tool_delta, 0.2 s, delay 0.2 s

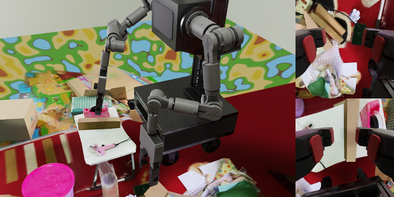R -321 1056 1421, -20 98 -4, -8 3 100, 75. L 2 1165 980, -6 100 -2, -36 0 93, 106. Base. Camera 1435, 0 56 83, 100 0 0

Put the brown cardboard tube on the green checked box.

R500500500500500500531 L500500500500500500500 B500500500
